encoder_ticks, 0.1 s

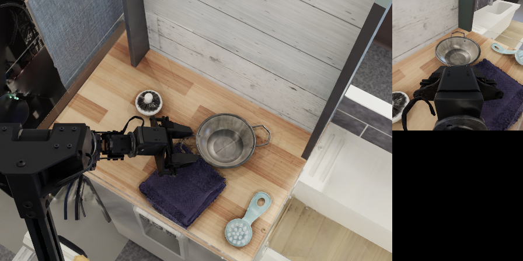R joints 32 23 44 -91 63 157, 304 27 31, 59 -66 -46, -74 -67 0, 36. Camera 26 -166 849, 35 22 -91, 53 -85 0
2407,2313,2550,1017,2766,3830,36

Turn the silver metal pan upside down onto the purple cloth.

2422,2229,2580,1033,2810,3786,30
